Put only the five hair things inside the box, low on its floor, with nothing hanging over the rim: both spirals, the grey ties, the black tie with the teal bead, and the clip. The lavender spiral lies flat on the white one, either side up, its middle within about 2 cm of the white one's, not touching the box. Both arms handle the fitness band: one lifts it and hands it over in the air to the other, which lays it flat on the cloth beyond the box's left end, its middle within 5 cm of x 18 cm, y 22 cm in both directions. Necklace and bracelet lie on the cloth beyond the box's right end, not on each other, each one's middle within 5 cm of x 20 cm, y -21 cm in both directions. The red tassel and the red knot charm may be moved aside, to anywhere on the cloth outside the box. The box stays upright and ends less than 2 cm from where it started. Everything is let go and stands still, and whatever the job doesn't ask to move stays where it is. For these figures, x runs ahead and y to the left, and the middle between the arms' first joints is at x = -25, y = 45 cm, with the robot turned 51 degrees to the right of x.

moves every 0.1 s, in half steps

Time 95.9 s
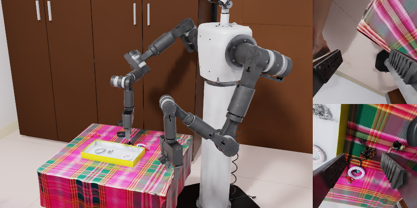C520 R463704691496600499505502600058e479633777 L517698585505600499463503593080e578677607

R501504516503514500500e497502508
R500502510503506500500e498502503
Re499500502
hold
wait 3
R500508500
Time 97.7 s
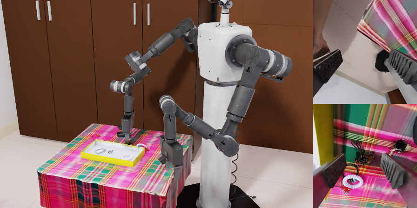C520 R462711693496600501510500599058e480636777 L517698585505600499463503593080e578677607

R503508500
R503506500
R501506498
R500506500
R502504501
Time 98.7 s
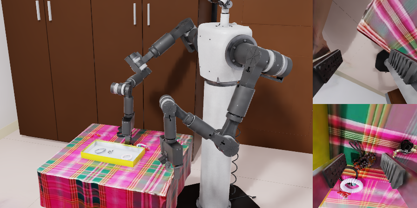C520 R463713693496600501510500599058e481637777 L517698585505600499463503593080e578677607

R502504501
R500504500
R501506498
R501506498
hold
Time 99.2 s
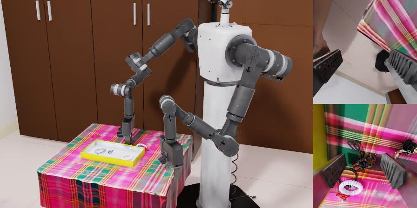C520 R463715693496600501510500599058e481637777 L517698585505600499463503593080e578677607

hold
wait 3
R498504503500500500495
R495508504500500500495
R498506503500500500490
R499502502500502500490
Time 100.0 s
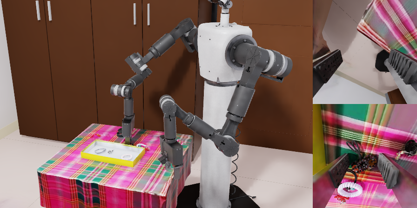C520 R463716693496600501510500600047e481637777 L517698585505600499463503593080e578677607

R500500500500502500490
R500500500500500500490
R500500500500500500490
R500500500500500500490
R500500500500500500490
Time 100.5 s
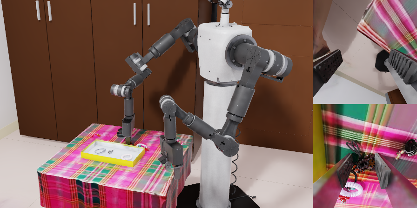C520 R463716693496600501510500599036e481638777 L517698585505600499463503593080e578677607

R500500500500500500495
R500500500500500500495
R500488500500500500495
R500476500500500500505
R498470499
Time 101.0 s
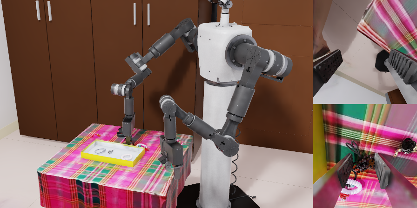C520 R463714694496600501510499599035e481637777 L517698585505600499463503593080e578677607

R498470499
R498482499
R497482500
R497474500
R498470499
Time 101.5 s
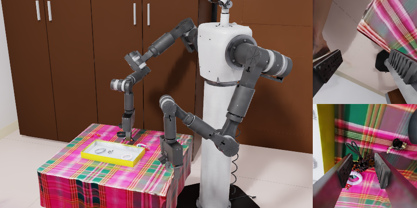C520 R463708694496600501510499599035e479635778 L517698585505600499463503593080e578677607

R498470499
R498480499
R498492499
hold
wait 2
R496500499499498502500e500500500
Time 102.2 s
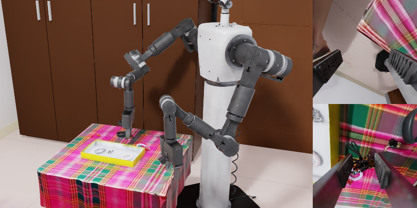C520 R463704693496600501510500599035e478634778 L517698585505600499463503593080e578677607

R485500493496496502500e499500502
R471498485493492502500e500498500
R457498477492488504500e500498497
R445498476488484506500e500498497
R435494473485482509500e499500502
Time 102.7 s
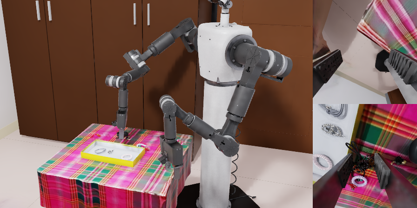C520 R452703688492599491497508600035e478633778 L517698585505600499463503593080e578677607

R423494476487480513500e498500499
R416494478487478513500e500498497
R412494480488478516500e498498499
R407494486489476517500e498496499
R406494491493476520500e498496499
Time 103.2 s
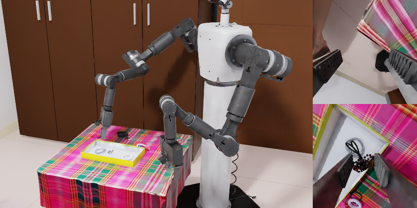C520 R430701682481596478474517595035e478632777 L517698585505600499463503593080e578677607

R406496498494478521500e498498499
R409496503496476522500e497498500
R415498508499478522500e496498502
R420498512501478521500e497498500
R429500514503480520500e497498500
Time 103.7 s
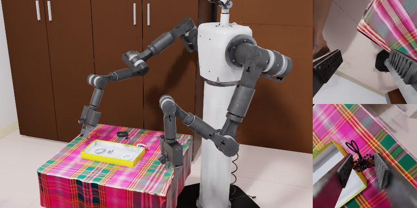C520 R403699683466589469447509584035e477631777 L517698585505600499463503593080e578677607

R439500514502484517500e498500503
R448500515503486515500e496500505
R460502512503488512500e496500505
R473502509501492508500e498502506
R485502506501496506500e499502504
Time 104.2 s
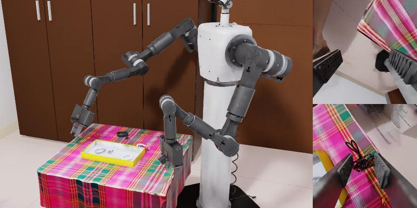C520 R392699686459585466437500578035e476631777 L517698585505600499463503593080e578677607

R495502504e499502502
hold
hold
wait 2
R500512500
R500524500
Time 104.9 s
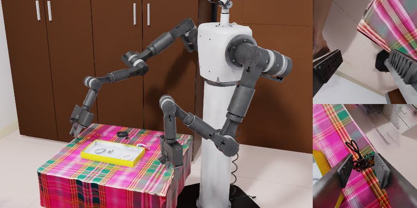C520 R391701687458584467437499577035e477631777 L517698585505600499463503593080e578677607

R502530497
R504528495
R504526495
R502526497
R502518497
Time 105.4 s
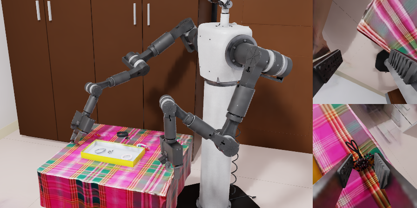C520 R391709687458585467437499578035e478631774 L517698585505600499463503593080e578677607

R502514497
R502514497
R501512498500500500505
R501508498
R501504498498500499525
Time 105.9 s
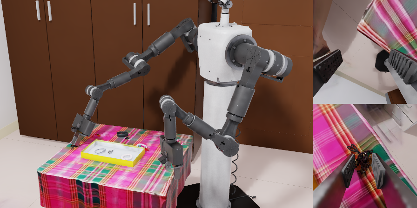C520 R392713687459585467437499578028e479630772 L517698585505600499463503593080e578677607

R501500498498500499526
R500500500500500500510
hold
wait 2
R500488500
R500476500
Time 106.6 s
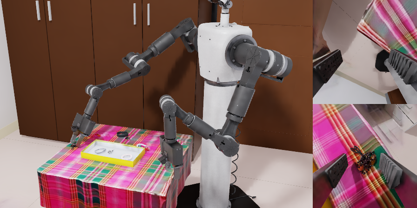C520 R392710685459585466437500577054e479630773 L517698585505600499463503593080e578677607

R498472499
R497476500
R499476502500500500495
R499474502500500500495
R497484500502500501490
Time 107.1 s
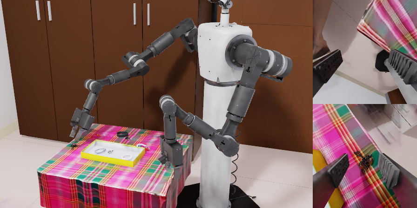C520 R392704685459585466437500577047e477631775 L517698585505600499463503593080e578677607

R497496500502500501490
R500498500500500500492
R500500500500500500495
hold
hold
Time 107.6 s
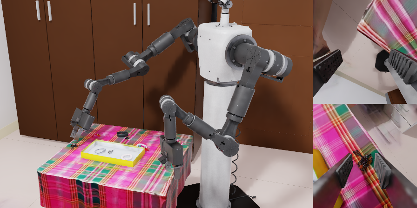C520 R392704686459585467437500578037e477631776 L517698585505600499463503593080e578677607

hold
hold
R504498501501498498500e499504504
R520494503506488499500e497510513
R542490505513476500500e493516525
R561490512520464497500e494518531
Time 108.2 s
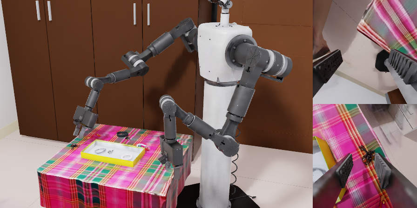C520 R399701686464588468427495568036e476632779 L517698585505600499463503593080e578677607

R588492517524452495500e494524538
R613496527526444495500e492526547
R634504540529438492500e492526550
R647510555532436492500e495526549
R650512567533436490500e496524548
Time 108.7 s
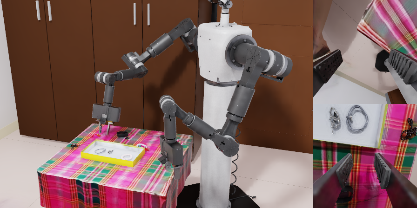C520 R434702696488597480402491515036e475639790 L517698585505600499463503593080e578677607

R643514577530438488500e496520545
R621512575524446488500e497518540
R591510565520458493500e498514532
R552506540511476496500e498508519
R519502515504492498500e500504507
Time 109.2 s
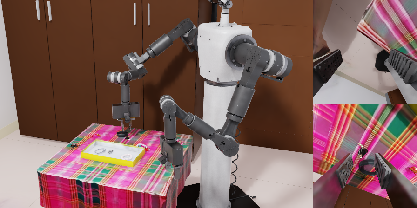C520 R459704711501600496403500476036e474642798 L517698585505600499463503593080e578677607

R502500504
hold
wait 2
R500510500
R500518500
R502520501
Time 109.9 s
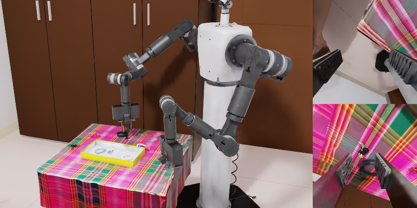C520 R459706712501600497403500476036e475643798 L517698585505600499463503593080e578677607

R503518500
R503518500
R501516498
R500512500
R500510500
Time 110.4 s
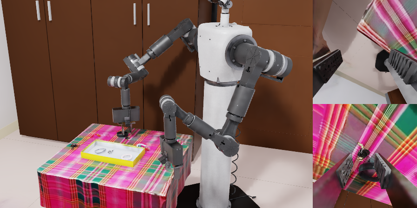C520 R459710712501600497403500476036e476644798 L517698585505600499463503593080e578677607

R500508500
R502508501
R502508501
R500508500
R500508500
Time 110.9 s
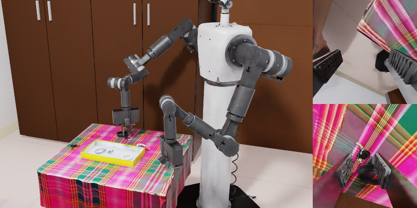C520 R459712712501600497403500476036e476645798 L517698585505600499463503593080e578677607

R503508500
R503506500
R500506500
R500506500
R500506500
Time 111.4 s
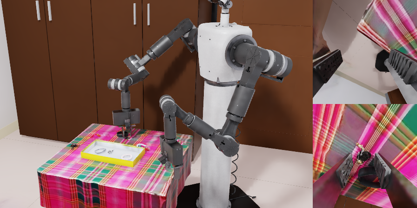C520 R459714712501600497403500476036e477646798 L517698585505600499463503593080e578677607

R500504500
R502504501
R500506500
R500506500
R502504501
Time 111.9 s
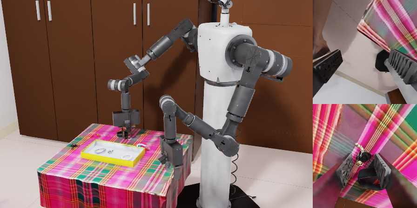C520 R460715712501600497403500476036e477646798 L517698585505600499463503593080e578677607

R502504501
R500506500
R500506500
hold
hold
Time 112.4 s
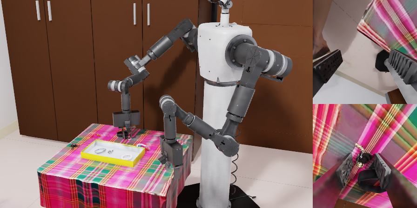C520 R460716712501600497403500476036e477647798 L517698585505600499463503593080e578677607

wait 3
R500502500
R500504500
R500504500500500500495
R500502500500500500495
R500500500500500500490
R500500500500500500490
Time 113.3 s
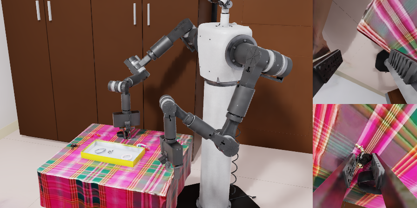C520 R460716712501600497403500476026e477647798 L517698585505600499463503593080e578677607

R500500500500500500490
R500500500500500500490
R500500500500500500490
R500500500500500500495
R500500500500500500495
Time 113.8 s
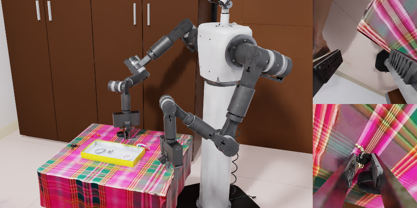C520 R460716712501600497403500476024e477647798 L517698585505600499463503593080e578677607

R500488500500500500495
R500476500500500500505
R498472499
R498470499
R498470499
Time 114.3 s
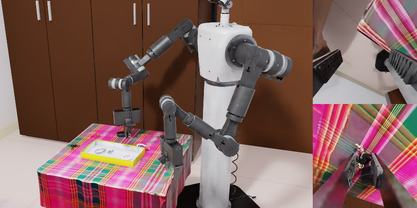C520 R461711712501600497403500475024e476645798 L517698585505600499463503593080e578677607

R497472500
R497472500
R498482499
R498494499
hold
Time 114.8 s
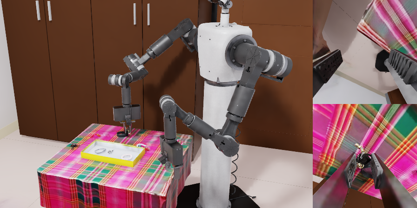C520 R461707712501600497403500475024e475643798 L517698585505600499463503593080e578677607

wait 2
R487498490497504500500e500498497
R460494464488516503500e500494487
R424488434478530506500e501490476
R393482416472540506500e502484461
R371478408468548506500e504480452
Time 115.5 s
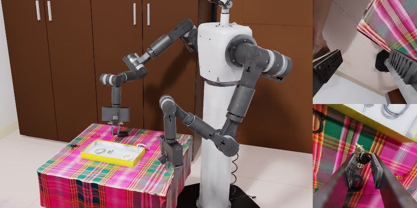C520 R441705697493598480400493501024e475641792 L517698585505600499463503593080e578677607

R363476412465552506500e506476449
R366478425465552503500e506474449
R377484441468548503500e506474449
R396490455473544502500e508474453
R422498467478536499500e506476459
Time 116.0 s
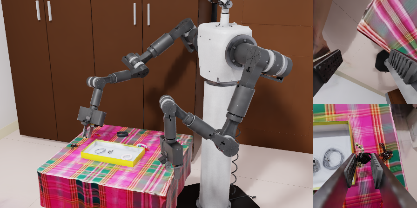C520 R407701681474588459412496547024e477635781 L517698585505600499463503593080e578677607

R448502475484526498500e506482469
R475502486490514500500e503490482
R495500494e501498496
hold
hold
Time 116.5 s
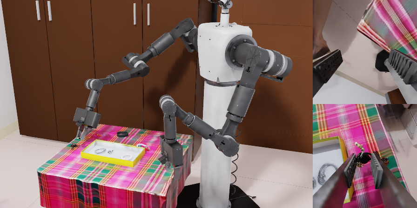C520 R401701678470585456417500556024e478633777 L517698585505600499463503593080e578677607

hold
hold
R500512500 L500500500500500500490
R500524500 L500500500500500500490
R503528500
R504528498
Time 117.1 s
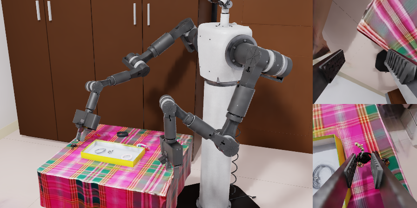C520 R400704678470584456417499556024e478633776 L517698585505600499463503593072e578677607

R501528498
R503530500
R504528498 Le493502515
R502518497 Le493502520
R503514500 L498500503502500501489
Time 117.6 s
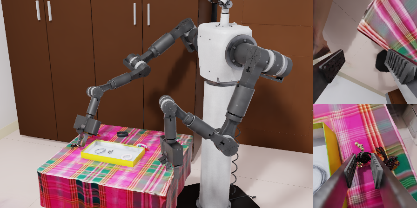C520 R401711678470585456417499556024e480632773 L517698584505600499463503593068e577677609

R503516500 L500500500500500500489
R501514498 L501500498498500499486
R501508498 L500500500500500500488
R501502498501500498514 L500500500500500500485
R500500500500500500507 L500500500500500500488
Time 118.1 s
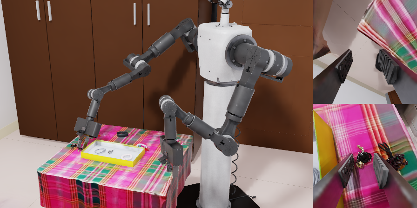C520 R401714678470585456417500556033e480631771 L517698584505600499463503593043e577677609

hold
hold
hold
hold
hold
R500488500
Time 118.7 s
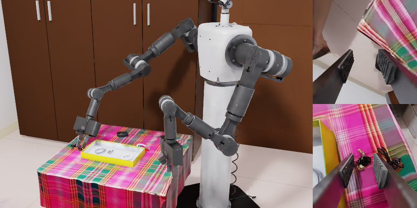C520 R401712677470584456417499556031e480631772 L517698584505600499463503593041e577677610

R500476500
R498474499 Le493500515
R499478502 Le492500517
R499480502
R497482500
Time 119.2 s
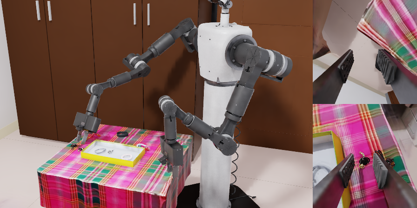C520 R401706677470584456417499556031e479632774 L517698585506600499463503593041e577677611

R500484500
R500484500
R500490500
R500490500
R500490500
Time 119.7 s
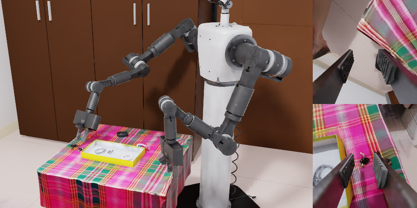C520 R401703677470584456417499556031e478633776 L517699585506600499463503593041e576677612

R498490499 Le495500514
R500490500 Le493500515
R500490500
R500492500
R500492500
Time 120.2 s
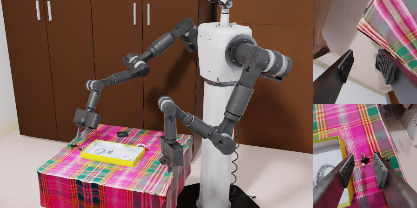C520 R402702677470585456417499556031e478633776 L517699585506600499463503593041e576677613

R498494499
R498494499
R500492500
R500494500
R500496500
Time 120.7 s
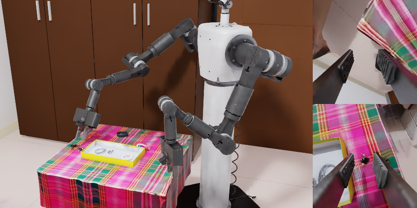C520 R402700677470585456417500556031e478633777 L517699585506600499463503593041e576677613

R500496500
R500494500
R500494500
R500494500
R500494500 Le496500512
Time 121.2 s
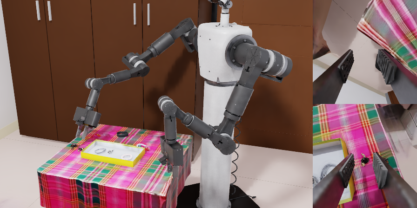C520 R402699678470585456417500556031e477633777 L517699584506600499463503593041e576677614

R500494500 Le496500512
R500496500
Re494490501
Re494490501
hold
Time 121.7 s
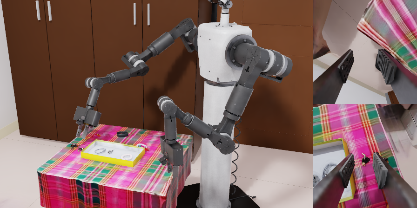C520 R402699678470585456417500555031e477632778 L517699585506600499463503593041e575677615

hold
hold
hold
L492500507500502500500e497500500
L470500530500508503500e490496503
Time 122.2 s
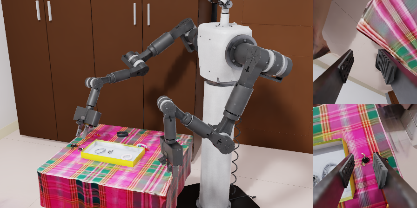C520 R402698678470585456417500555031e477632778 L516699586506600499464503593041e574677615

L442500562502516504500e481492508
L425500594502524504500e473488512
L413500623501528506500e467486517
L414500648501532506500e461482521
L424500668502534504500e457478523
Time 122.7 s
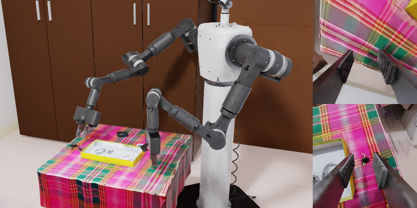C520 R402698678470585456417500555031e477632778 L495699617501600501487500599041e566673619

L439502678502534504500e458476525
L458506680500534503500e458476528
L479510675500532500500e460474530
L496512659498528499500e464476528
L508512635498524499500e469478527
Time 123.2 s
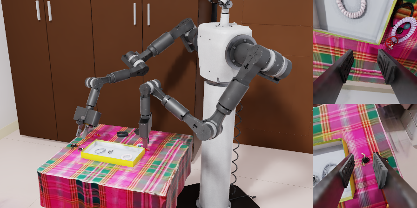C520 R402698678470585456417500555031e477632778 L487702662500600502515498599041e556667626

L514512609498520499500e475482523
L516510578496514499500e482486517
L510506543497508500500e490490510
L503502515e496496502
hold
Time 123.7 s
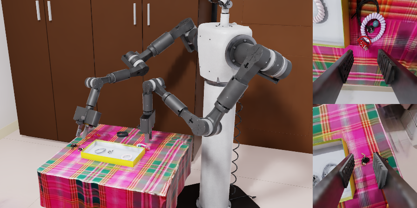C520 R402698678470585456417500555031e477632778 L490704677501600500524500597041e553665629

hold
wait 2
L498510499500502500500
L500520497500506500500
L501522496498506499500
L502520497498506499500
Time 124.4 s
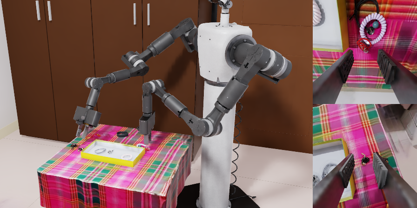C520 R402698678470585456417500555031e477632778 L489706677500600500527500596041e553665628

L502518497
L501516496500504500500
L500514497
L501514498500504500500e510510507
L502512497e510510510
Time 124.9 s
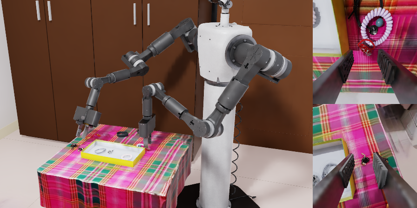C520 R402698678470585456417500555031e477632778 L489710676500600500531500595041e554666627

L503510500501502498500
L502508501
L500508500
L500508500
L501508498
